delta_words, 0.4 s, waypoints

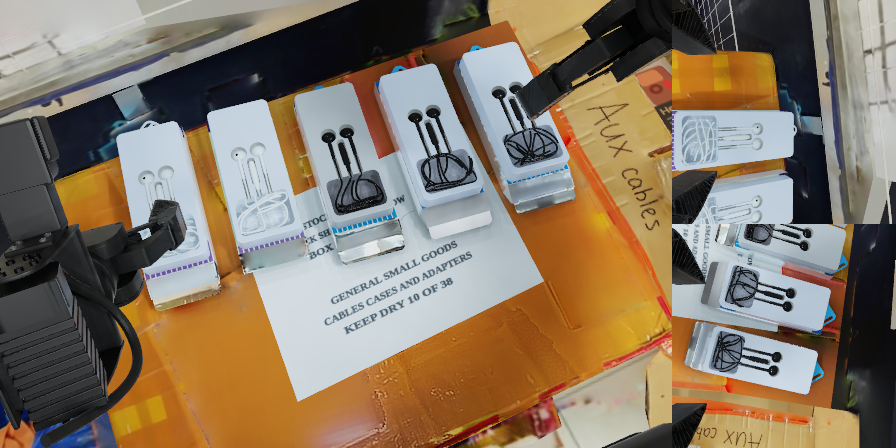R 224 512 337, -13 97 20, 86 1 51, 99. L -218 563 214, -18 78 60, 96 0 29, 99. Camera 698, 0 94 35, 100 0 0

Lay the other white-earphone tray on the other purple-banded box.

done
